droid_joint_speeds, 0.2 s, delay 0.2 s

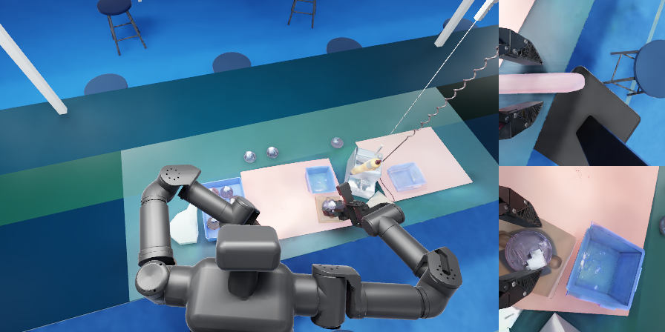R joints -28 -87 49 -113 -73 35 5, 433 -368 53, 45 28 -85, 53 -85 0, 62. L joints 89 164 62 -125 35 43 -33, 191 -64 23, -25 -23 -94, -67 75 0, 55. Camera -90 -11 1272, 50 2 -87, 8 -100 2

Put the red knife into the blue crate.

[-0.02, 0.06, -0.01, -0.02, -0.02, 0.07, -0.06, 0.52, 0.00, 0.00, 0.01, -0.02, 0.01, 0.02, 0.00, 0.84]
